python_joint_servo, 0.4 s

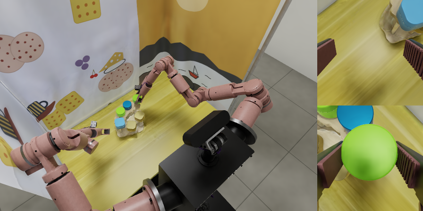R joints -39 104 107 -74 2 99 -38, 550 -93 179, 30 33 -90, 75 -66 1, 54. L joints 145 -77 -101 -101 -118 -11 -31, 484 204 204, 41 -34 -85, -65 -76 0, 80. Camera -143 292 1226, 44 -36 -82, -63 -78 0
right.servo_j([-0.682, 1.822, 1.876, -1.293, 0.037, 1.731, -0.659])
right.gripper.move(0.054)
left.servo_j([2.537, -1.351, -1.760, -1.771, -2.058, -0.188, -0.545])
left.gripper.move(0.080)

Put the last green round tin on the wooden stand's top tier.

right.servo_j([-0.740, 1.832, 1.865, -1.252, 0.044, 1.640, -0.671])
right.gripper.move(0.048)
left.gripper.move(0.081)
